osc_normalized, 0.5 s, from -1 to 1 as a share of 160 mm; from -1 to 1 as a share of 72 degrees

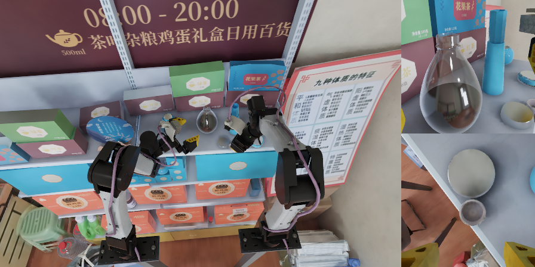R 345 -182 68, 24 33 -91, 80 -60 -1, 47. L 399 7 104, 51 -86 3, -86 -51 2, 94. Camera -153 -19 867, 57 -2 -82, -7 -100 -3

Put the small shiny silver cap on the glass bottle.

[0.040, 0.072, -0.144, 0.001, 0.002, 0.000, 0.00, 0.000, 0.000, 0.000, 0.000, 0.000, 0.000, -1.00]
